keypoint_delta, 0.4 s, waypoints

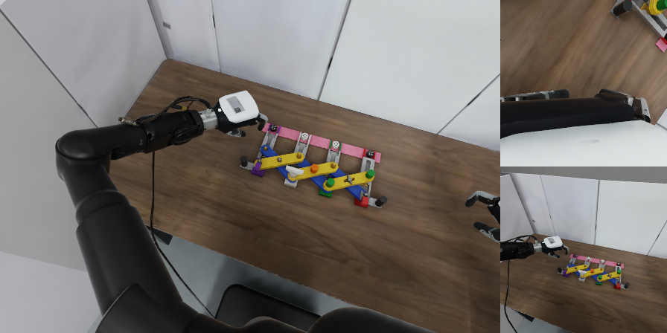R 535 675 205, -25 94 23, -27 -30 92, 37, tips -47 130 169, -44 183 167, -39 122 101, -55 121 97, -76 122 92. L 4 710 465, 24 97 5, 93 -24 27, 37, tips 30 129 177, 28 182 175, 27 120 107, 46 120 106, 67 124 106. Camera 807, 0 90 44, 100 0 0

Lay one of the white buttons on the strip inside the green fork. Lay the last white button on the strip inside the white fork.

R500501499502502494499497509t500500500i500500500 L372468490523486508525498476t500501500i500500500
